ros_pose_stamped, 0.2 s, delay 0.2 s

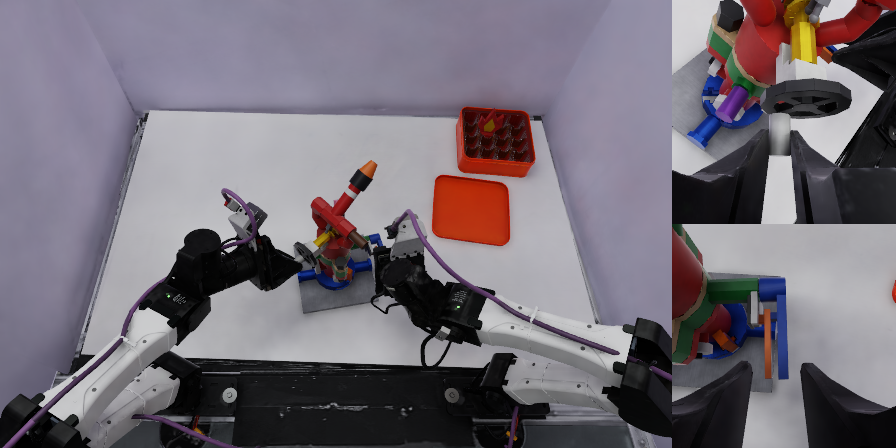R 227 -94 150, 85 22 -48, 24 -97 -3, 34. L 213 91 183, 52 -80 -29, -63 -59 50, 14. Camera -166 15 965, 51 0 -86, 0 -100 0
right_pose: {position: {x: 0.2266, y: -0.0941, z: 0.1503}, orientation: {x: -0.855, y: -0.095, z: -0.505, w: 0.073}}
right_gripper: {position: 0.0343}
left_pose: {position: {x: 0.2128, y: 0.0912, z: 0.1831}, orientation: {x: 0.782, y: -0.177, z: 0.428, w: 0.417}}
left_gripper: {position: 0.0142}

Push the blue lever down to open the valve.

right_pose: {position: {x: 0.2299, y: -0.0927, z: 0.1317}, orientation: {x: -0.858, y: -0.112, z: -0.496, w: 0.072}}
right_gripper: {position: 0.0346}
left_pose: {position: {x: 0.2129, y: 0.0913, z: 0.1831}, orientation: {x: 0.782, y: -0.176, z: 0.429, w: 0.416}}
left_gripper: {position: 0.0000}
